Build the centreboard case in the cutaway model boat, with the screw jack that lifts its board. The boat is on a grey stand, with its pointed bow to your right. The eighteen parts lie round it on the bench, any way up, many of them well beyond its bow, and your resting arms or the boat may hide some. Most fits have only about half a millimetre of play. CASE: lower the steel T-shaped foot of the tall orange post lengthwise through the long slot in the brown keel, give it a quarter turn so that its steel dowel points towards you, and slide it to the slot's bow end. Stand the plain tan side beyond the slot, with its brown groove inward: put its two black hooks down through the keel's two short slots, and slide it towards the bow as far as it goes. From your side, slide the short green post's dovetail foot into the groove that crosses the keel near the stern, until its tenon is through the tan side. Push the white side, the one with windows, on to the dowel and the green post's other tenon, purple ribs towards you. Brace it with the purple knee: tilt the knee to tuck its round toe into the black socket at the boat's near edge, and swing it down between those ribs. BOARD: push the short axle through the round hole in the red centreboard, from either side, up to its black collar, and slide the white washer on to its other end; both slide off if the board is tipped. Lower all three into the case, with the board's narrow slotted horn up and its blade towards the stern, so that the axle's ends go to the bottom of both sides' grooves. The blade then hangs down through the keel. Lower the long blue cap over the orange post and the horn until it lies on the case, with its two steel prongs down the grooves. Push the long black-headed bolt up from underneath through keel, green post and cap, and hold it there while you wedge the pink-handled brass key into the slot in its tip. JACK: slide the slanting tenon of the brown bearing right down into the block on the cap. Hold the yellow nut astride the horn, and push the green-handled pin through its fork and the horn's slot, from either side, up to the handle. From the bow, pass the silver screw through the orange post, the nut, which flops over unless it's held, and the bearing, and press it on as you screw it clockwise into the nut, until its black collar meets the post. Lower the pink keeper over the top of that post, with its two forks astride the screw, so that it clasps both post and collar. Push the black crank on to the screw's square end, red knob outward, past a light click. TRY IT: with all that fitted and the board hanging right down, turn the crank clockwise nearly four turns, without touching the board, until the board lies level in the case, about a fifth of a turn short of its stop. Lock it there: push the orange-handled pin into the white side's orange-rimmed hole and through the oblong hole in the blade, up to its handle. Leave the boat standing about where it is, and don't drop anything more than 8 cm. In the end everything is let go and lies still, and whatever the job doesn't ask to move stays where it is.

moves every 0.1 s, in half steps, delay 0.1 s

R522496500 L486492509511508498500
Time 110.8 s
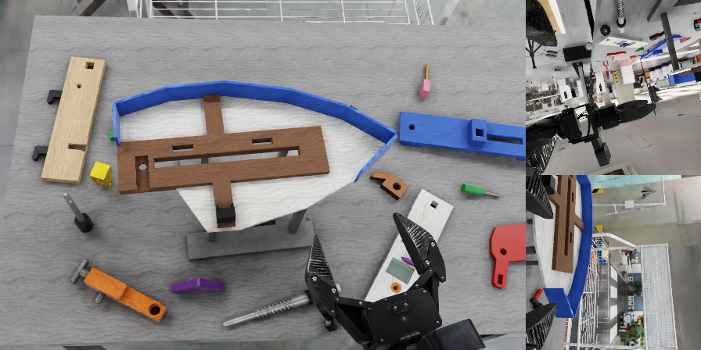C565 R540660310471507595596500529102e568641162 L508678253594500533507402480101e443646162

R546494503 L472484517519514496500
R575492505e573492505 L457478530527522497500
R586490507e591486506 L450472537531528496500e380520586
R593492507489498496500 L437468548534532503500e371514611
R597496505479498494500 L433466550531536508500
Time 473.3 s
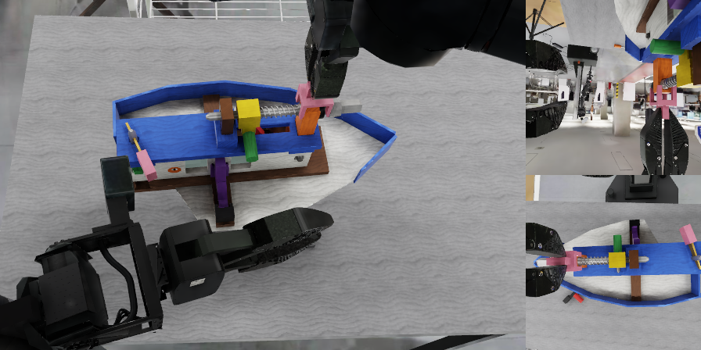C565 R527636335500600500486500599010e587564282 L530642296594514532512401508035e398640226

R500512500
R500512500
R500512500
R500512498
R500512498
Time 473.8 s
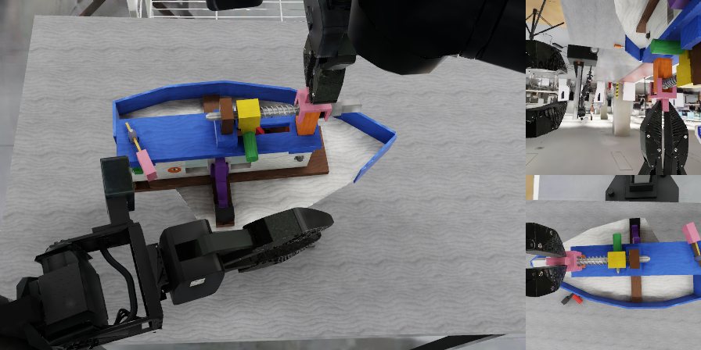C565 R527639335500600500486500599010e587565282 L530642296594514532512401508035e398640226

R500508500
hold
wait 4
R500502498500502500514
R500502498500502500510
R500502498498500498508
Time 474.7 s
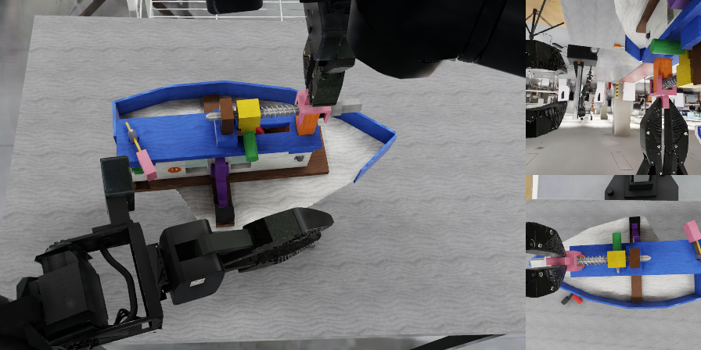C565 R527640335500600501487499599014e587566282 L530642296594514532512401508036e398640226

hold
hold
hold
hold
R500492500
R500484500
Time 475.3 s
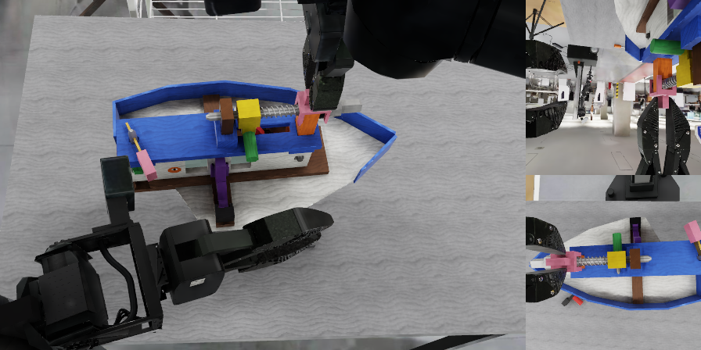C565 R527640334501600500487500599019e586566282 L530642296594514532512401508036e398640226

R498472502
R498466502
R500466502
R500468502
R500480502
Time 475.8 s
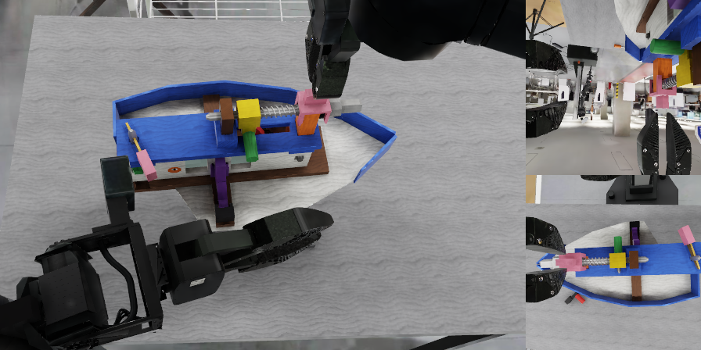C565 R527633334501600500487500599019e586562281 L530642296594514532512401508036e398640226

R500492500
hold
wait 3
R503488515504488501500
R506478530506478499500
R511464547511468498540
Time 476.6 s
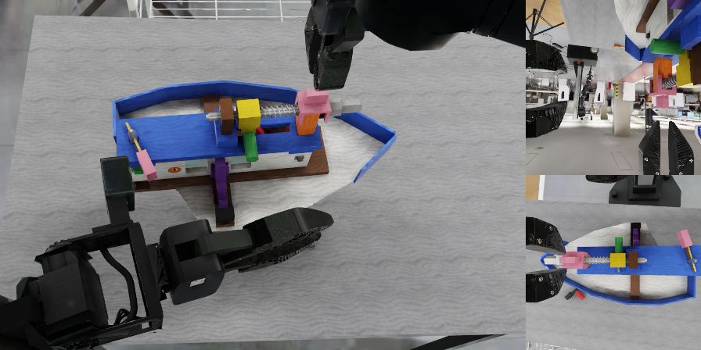C565 R527630336501600501480499598019e586561281 L530642296594514532512401508036e398640226

R513458556511458496540
R521456566513450497540
R528458571515446495526
R535468570517446495515
R535476568517444497507
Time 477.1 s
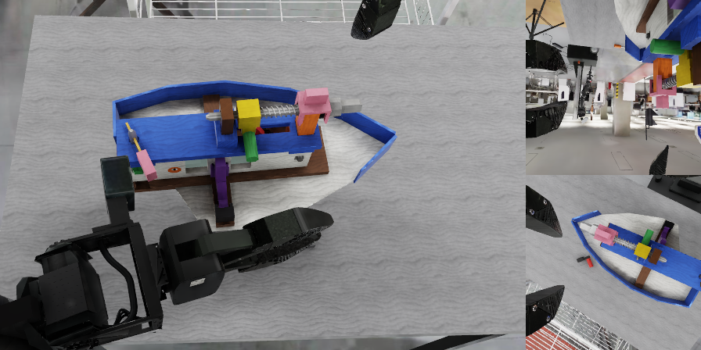C565 R531620351501599514439490579067e588560280 L530642296594514532512401508036e398640226

R538490563515444497500
R541498561515444497500
R542514555515444495500
R543526550515444495500
R545544540513444497500
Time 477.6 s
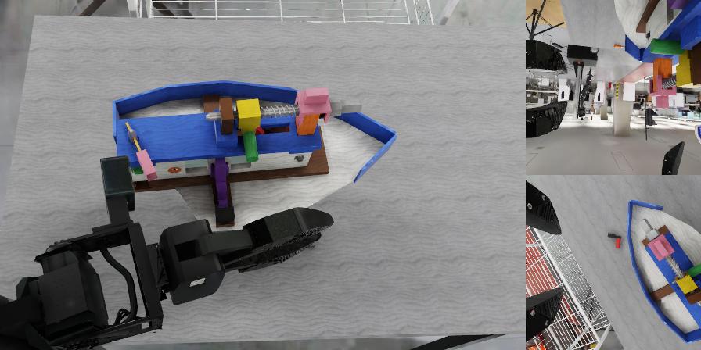C565 R541620367494596528407484533071e587564281 L530642296594514532512401508036e398640226

R548554536513444497500
R547574528515446495500
R545586519515446495500
R540602506513444495500
R535614499511440494500
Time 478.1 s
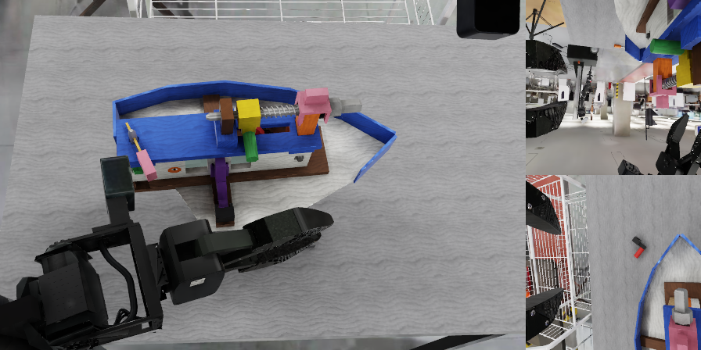C565 R551636375481592536402487483071e584570284 L530642296594514532512401508036e398640226

R531624490511446494500
R524626484509452494500e563554480
R515622477507458495500
R507616477509462498500
R511616476509466496500
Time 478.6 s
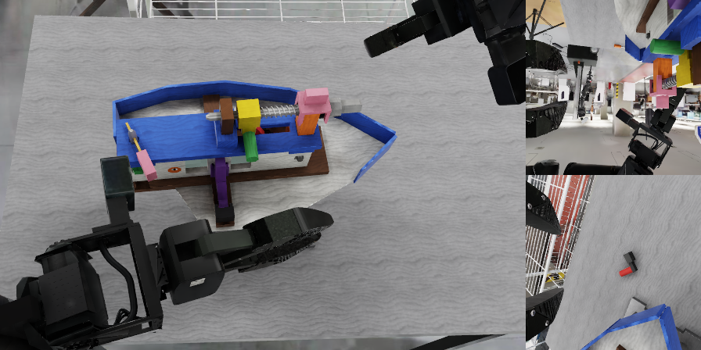C565 R558665374470589535419495442071e598581280 L530642296594514532512401508036e398640226

R512620472507468495500
R508618471505470497500
R510618469505472497500
R504606478502478498500
R501596486502484498500
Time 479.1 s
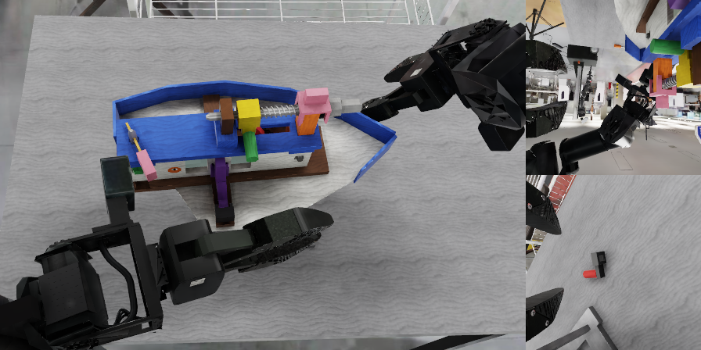C565 R560694368463587532438502422071e602593277 L530642296594514532512401508036e398640226

R490572500502490498500
R487558503
R492528509
R500510502
hold
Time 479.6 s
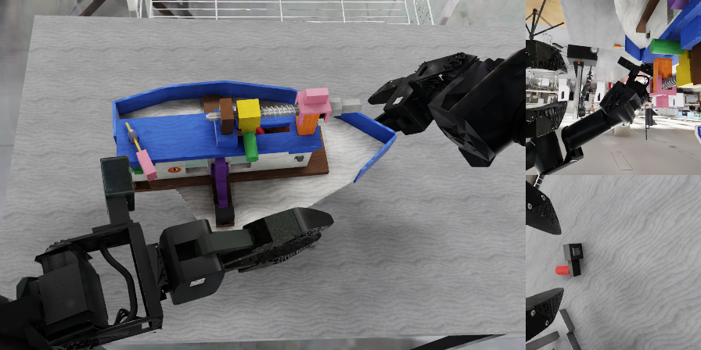C565 R558708368462587530443503418071e596603279 L530642296594514532512401508036e398640226

hold
hold
R494516507
R490532510
R486542509
R487542512
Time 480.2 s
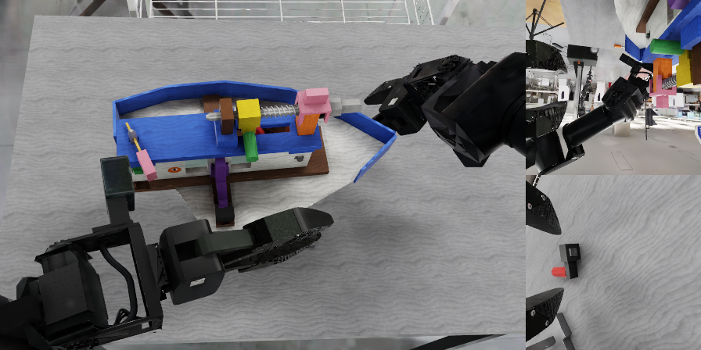C565 R557712369461587531443503418071e593605280 L530642296594514532512401508036e398640226

R489534512
R492526509
R499512506
R500504500
R500500500500502500460
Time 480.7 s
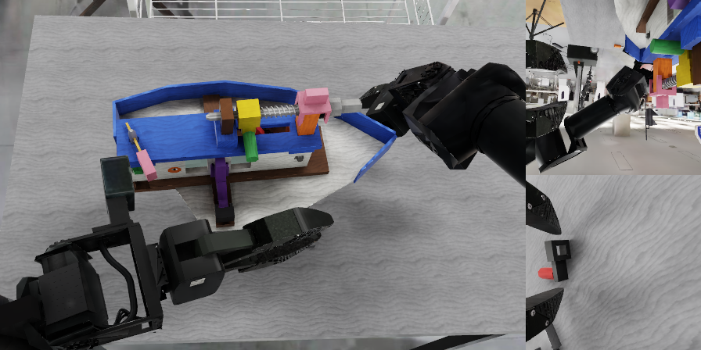C565 R554718371462587530443503418071e585611281 L530642296594514532512401508036e398640226

R500500500500500500460
R500500500500500500460
R502500500500500500460
R500500500500500500460
R500500500500500500460
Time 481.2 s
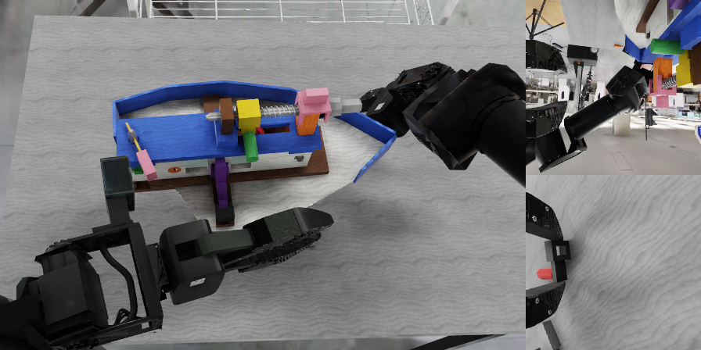C565 R554718371462587531442504418055e586611281 L530642296594514532512401508036e398640226

R500490500
R500478500
R500462502
R500454500
R498450500
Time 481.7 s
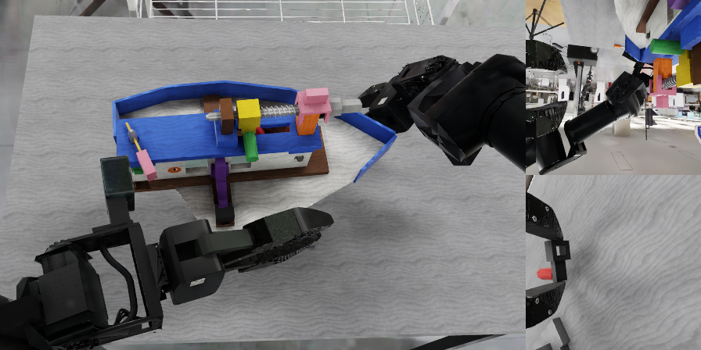C565 R554713372462587531442504418055e589608281 L530642296594514532512401508036e398640226

R498452500
R498472500
R500492498
R501504496
R502502498
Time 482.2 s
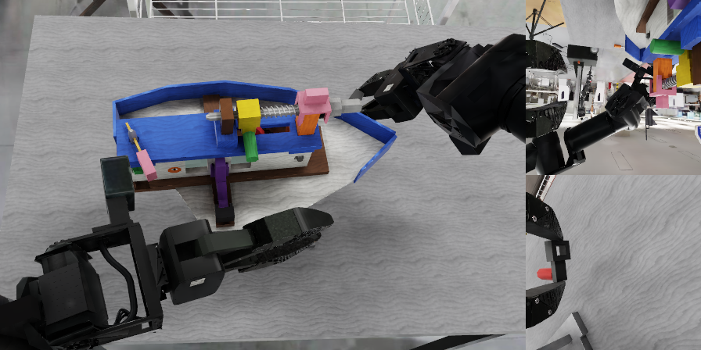C565 R554705372462587531443504418055e593602281 L530642296594514532512401508036e398640226

R502502498
R502502498
R502502498
R502502498
R502502498
R500502498
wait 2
R500480498501506504490 L499488506509510508500
R500458498500510508490 L495474513520518514500
R500428500503514513490 L489460533531524521500
R494412501505518515490 L486460538534528525500
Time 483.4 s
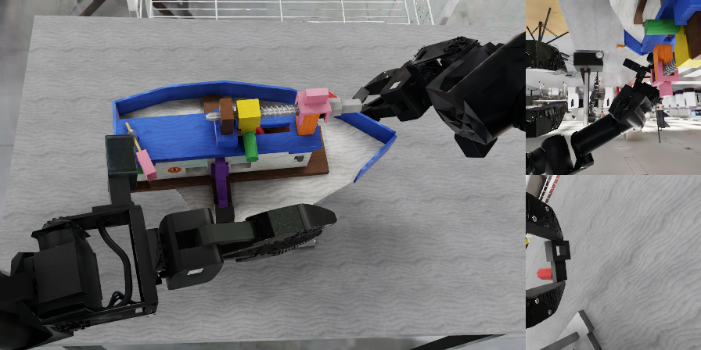C565 R555700371460586533438502422055e598599279 L530639296595519524520402498036e398636233

R492396498504522519490 L486456548537530528500
R490384498506524522490 L486458548539532528500
R493378496507526524490 L485466554539534528500
R491378492507526524490 L484472558539534530500
R492380490507528526490 L484478560539532530500
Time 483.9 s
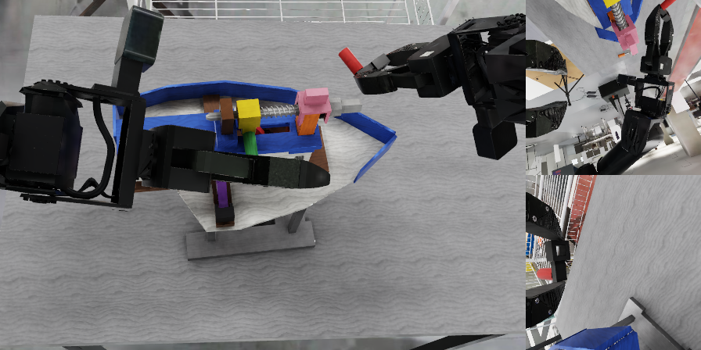C565 R555673371455576547422492438055e612590269 L526631307592538504536417458036e403620257

R491378492507530526490 L484482560539532530500
R494380489509532528490 L482490560539534530500
R493378486510534531490e543506441 L484492560539534528500
R495382483510538533490e541510439 L484496558539532528500
R492384480509540535490 L485498554539534528500e533402527
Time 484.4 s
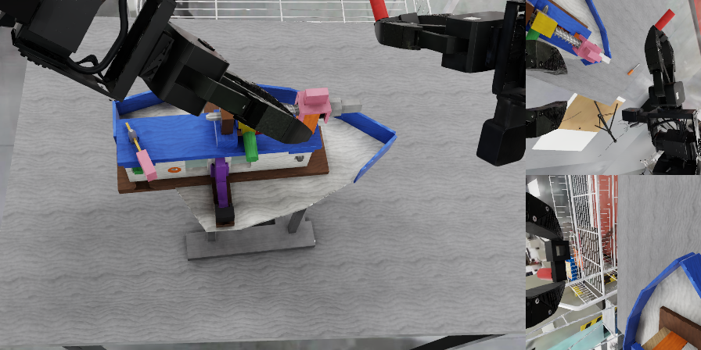C565 R555643368456561566410474465055e625588255 L522630320578562494535448422036e418599275

R493390476509542537490 L484510550541534531500e521398517
R491396472511544537490 L478524547542534535500
R492412470511546537490 L480532537538534534500
R488422467510544539490 L485532534534532532500
R489438465508544538490 L489530526529528526500
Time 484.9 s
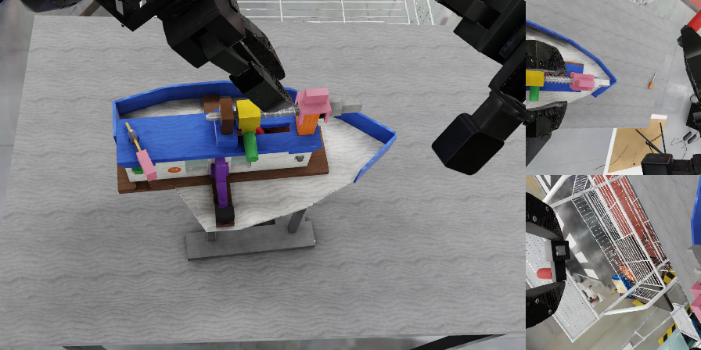C565 R556616364473541587416446499055e630589244 L518634333558581498516486402036e425580279

R491446465508544538490 L490526518524524521500
R487462465510544539490 L493514507512512511500
R489474465508544538490e457552571 L496504501
R487492465507544538490e440562586
R494494470510546539490
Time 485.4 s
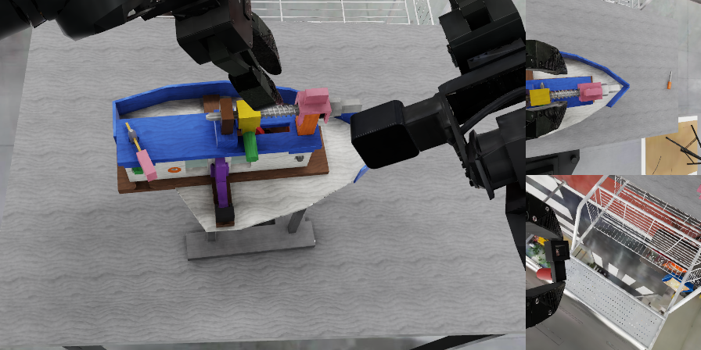C565 R556604355502528596445420525055e624597253 L517638336548587502504500400036e427576279

R493512474510544539490
R498518479510546539490
R501540476509546537490
R534572462505560546490e278796396
R568630459496558540490e322736360
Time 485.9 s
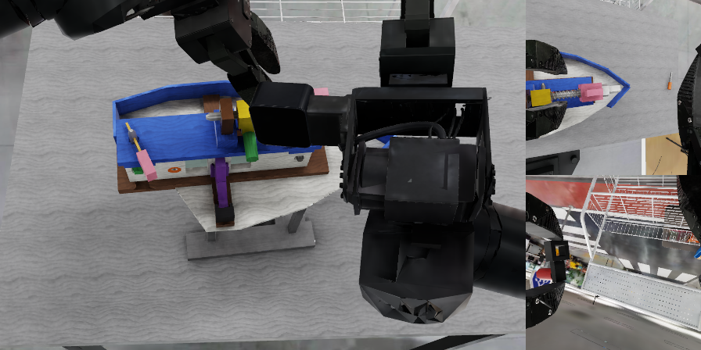C565 R547602349522519596478405524055e600624265 L517637336548588502504500400036e427576279

R568672459487540522490e396652348
R528654471489512504490
R506616483
R484596489e474530438
R467578489e456526454
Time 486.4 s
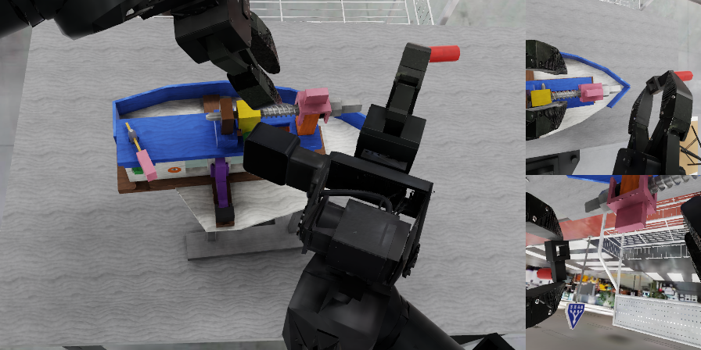C565 R555633342538525589496404529055e579655239 L516637336548588502505500400036e427576279

R465552491
R469532494
R480512498
R494506499
hold
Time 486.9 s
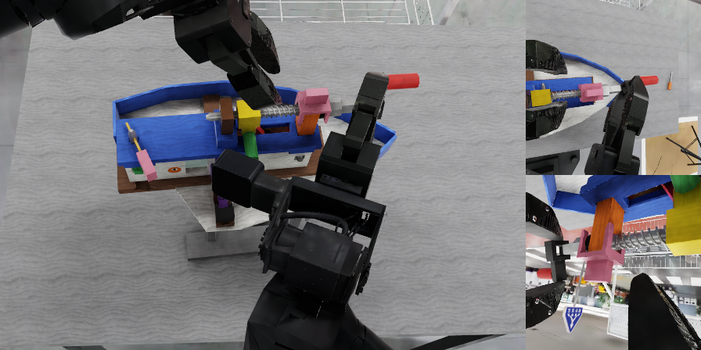C565 R548643341538527589496405530055e572659233 L516637336548588502504500400036e427576279

hold
R496500499502500500490
R492500500506500499490
R490502500
R490504498e507494514
R490500498e509494518
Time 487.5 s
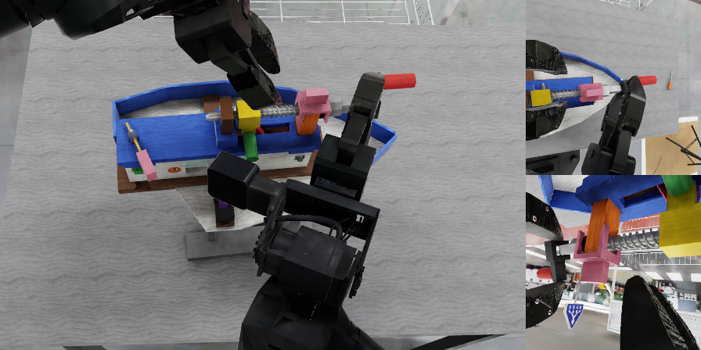C565 R547643341538524589496404528055e571659233 L516637336548588502504500400036e427576279

R491496502
R492498500
R492500498
R490500498
R490500498
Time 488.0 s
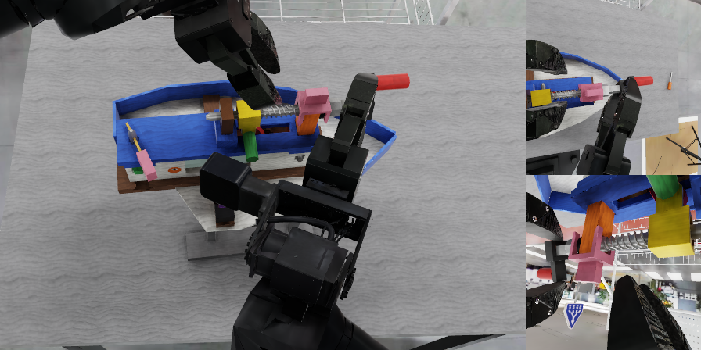C565 R545643341538524589496404528055e571658235 L516637336548588502504500400036e427576279

R494500499
hold
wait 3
R494500501
R490500500
R488500498
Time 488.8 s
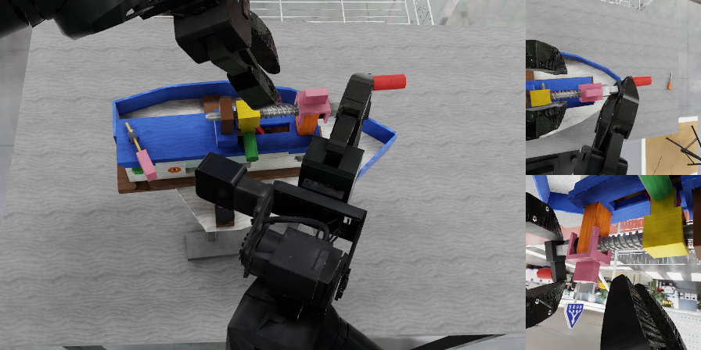C565 R543643340538524589496404528055e570658236 L516637336548588502504500400036e427576279

R488500498
R490500498
R490500498502500500490e500496510
R490500498e502496511
R492500500
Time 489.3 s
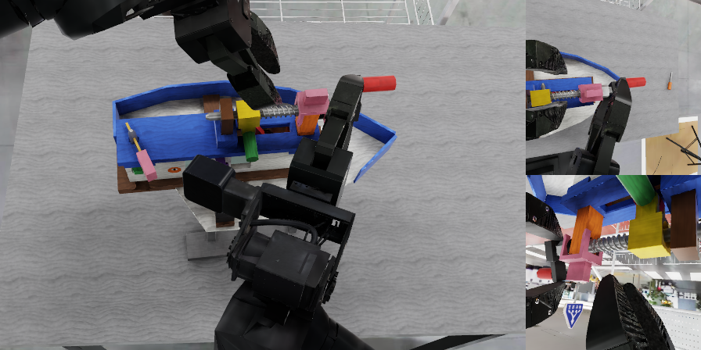C565 R540643340538524589496404527055e568658236 L516637336548588502504500400036e427576279

R492500500
R490500498
R496500499
hold
hold
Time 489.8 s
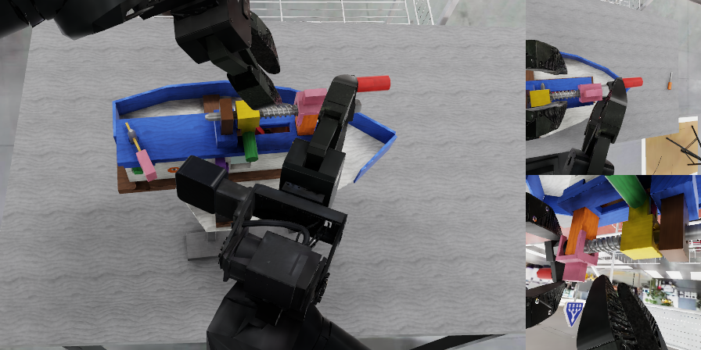C565 R539643340538523589496404527055e567658237 L516637336548588502504500400036e427576279

hold
R498500500502500500514
R498500500502500500512
R498500500500498500510
hold
R504498501
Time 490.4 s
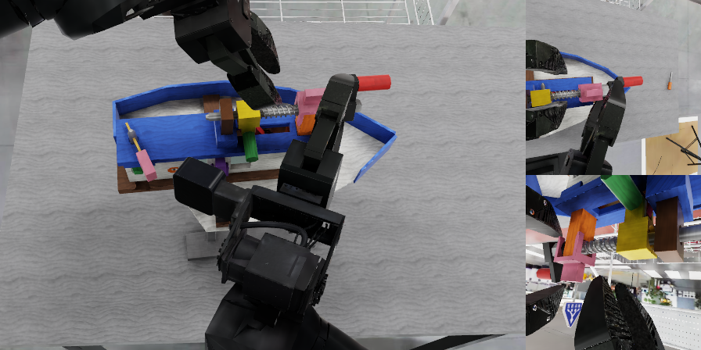C565 R538643340537523590496404526065e567658237 L516637336548588502504500400036e427576279

hold
R504498501
R506496493
R508492483
R511492476
R513490476
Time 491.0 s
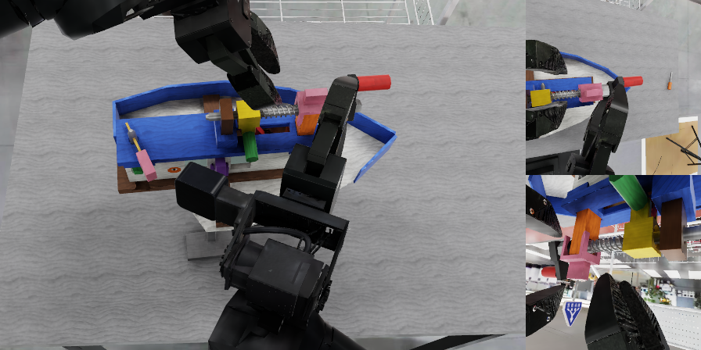C565 R539642337537523590496404526065e568659236 L516637336548588502504500400036e427576279

R513492478
R509494486
R507496487
R509494487e496506481
R509496487e496506479
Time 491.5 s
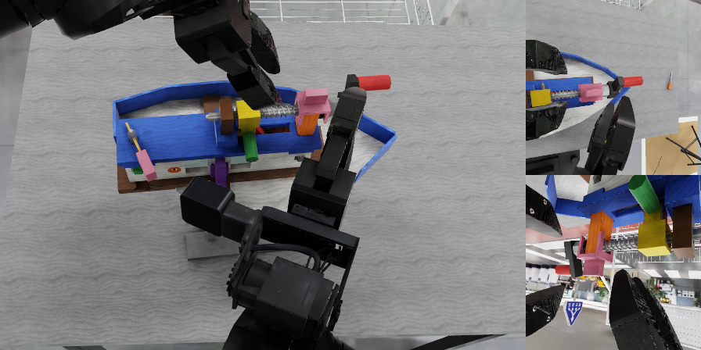C565 R540640333537523590495404526065e570659232 L516637336548588502504500400036e427576279

R507498487
R507494487
R506496491
R505498495
R504500499
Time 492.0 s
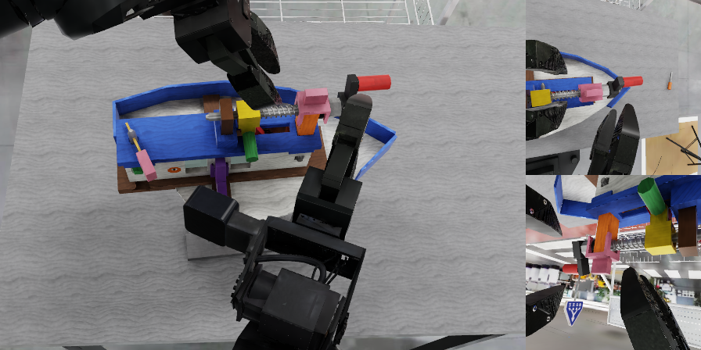C565 R541639330537523590496404526065e570660229 L516637336548588502504500400036e427576279

R504500499
R504500499
R504500501
R504500501
R504500501
R504500501
R504500501
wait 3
R512508502502492492500 L478492496500504500500
R522512502501484484500 L455484491500510500500
R532518502503476476460 L427480497500510498500
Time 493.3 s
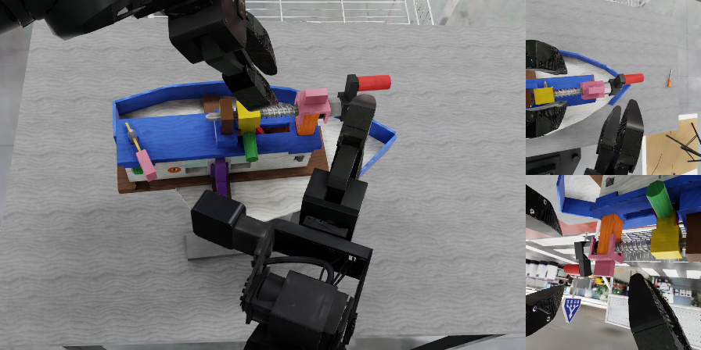C565 R544640331535521591491404526065e577658229 L514636335549587501502500400036e424576278

R536522503504468470460 L415482497500510498500
R548530506502464462467 L408500502502500502500
R552532505503460456485e654398484 L411516504502492502500
R554532505503460454495e639380481 L425522499500490502500
R555540503499462453500 L435524497500488502500
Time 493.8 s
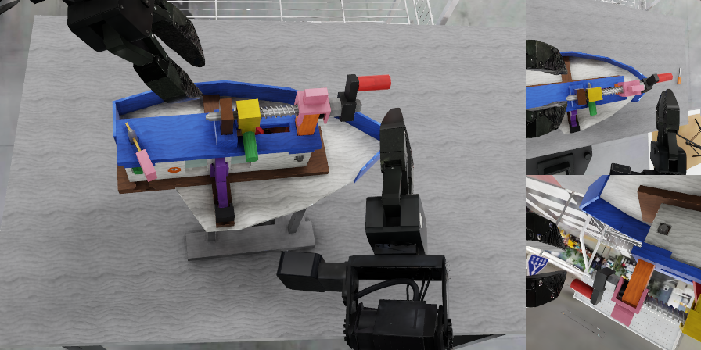C565 R555646333510509599453413513026e612639228 L493635335549587501501501400036e409575271

R556538505500464451500 L468516496500494502500e480520490
R558538506498464451500 L490508498e496516499
R562540507496466448500 L507500497
R566538507494468448500 L504500499
R570542508490470447500
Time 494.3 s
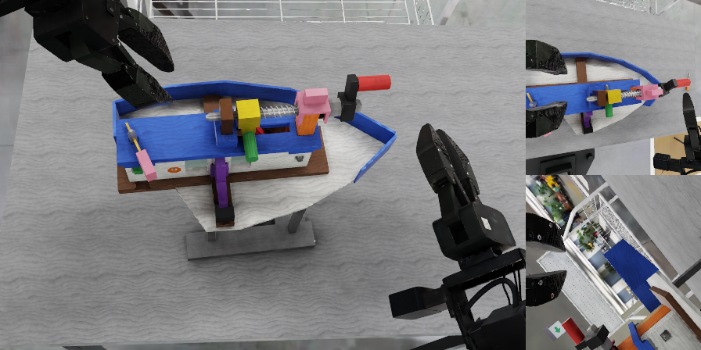C565 R570656335481513597418443491025e633607225 L486637335548588503505501400036e404577269

R573542511491472445500
R579542514487476444500
R583544515483480443500
R581538514480486449500
R579538514479492453500
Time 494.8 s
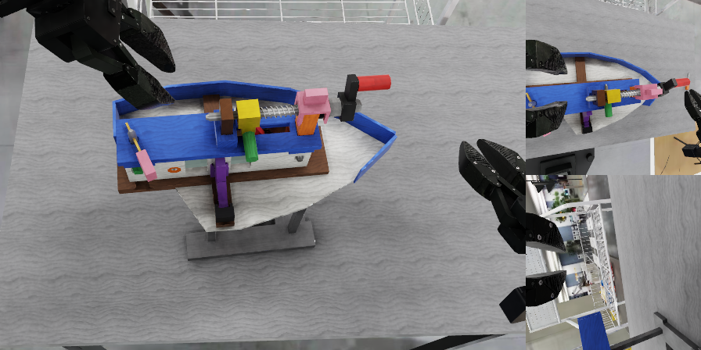C565 R589669337472539588404486475025e636587224 L487638335548588503504501400036e404577269

R574534515478496459500
R573534515475502464500
R570532516473508470500
R566532516474512476500
R568534516475518483500
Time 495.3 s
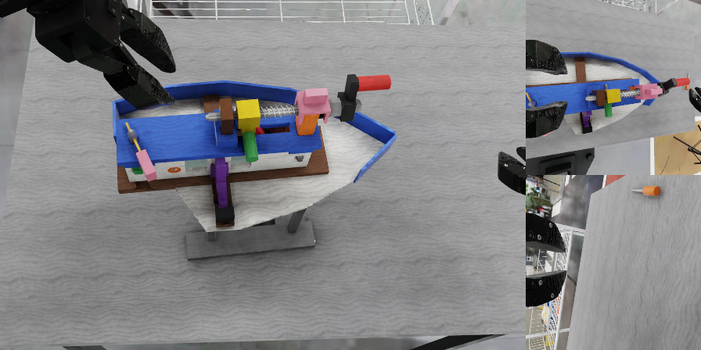C565 R609680339490566574404513476025e636585226 L487638335548588503504501400036e404577269

R572534517474522487500
R578538518473528494500
R584540519473536501500
R592546519475544511500
R596548520478548520500e453584570
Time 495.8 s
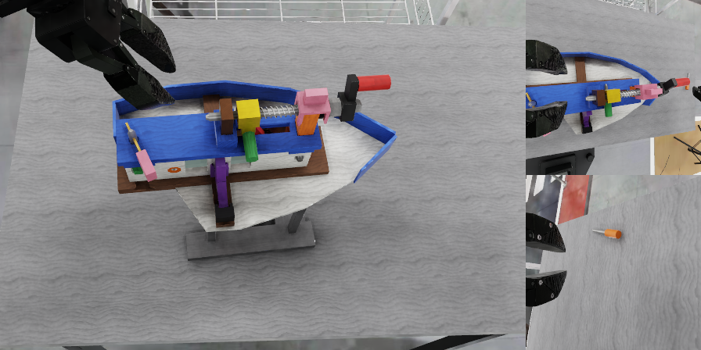C565 R629692342511584554401515496025e632602234 L487638335548588503504501400036e404577269

R588550520483544523500e451566572
R569552522491538525500
R547550520495522515500
R523550517497510505500
R506530511
